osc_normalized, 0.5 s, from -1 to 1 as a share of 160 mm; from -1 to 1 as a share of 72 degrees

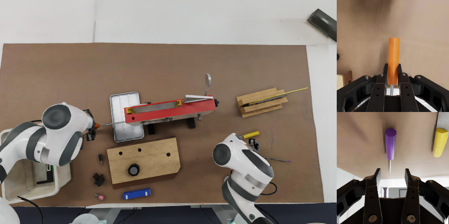R 361 -411 70, -9 -71 -69, 99 -13 0, 47. L 496 333 70, -2 10 -100, 98 20 0, 19. Camera 451 16 885, 13 -3 -99, -1 -100 3

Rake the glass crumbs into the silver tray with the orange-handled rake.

[0.000, 0.000, 0.000, 0.000, 0.000, 0.000, -0.08, 0.013, -0.093, 0.083, 0.004, 0.004, 0.006, 1.00]
